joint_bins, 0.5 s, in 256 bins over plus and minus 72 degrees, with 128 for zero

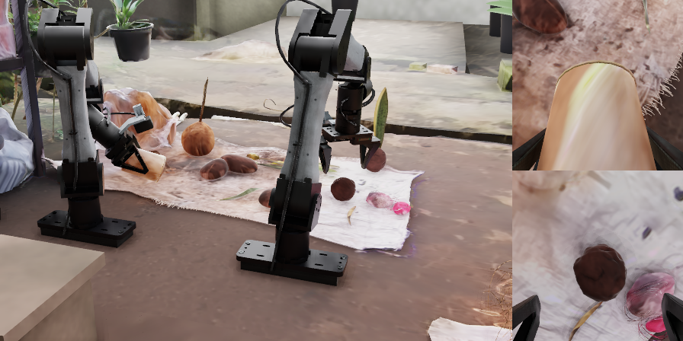R joints -6 109 83 -62 -2 -41, 361 -253 86, 5 2 -100, 58 -82 1, 97. L joints 28 84 41 -46 44 88, 244 220 73, 34 -61 -72, -86 -50 2, 65. Camera -894 -436 524, 90 29 -34, 31 -95 1

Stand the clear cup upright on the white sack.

128 128 128 128 128 128 255 119 133 110 178 151 98 162
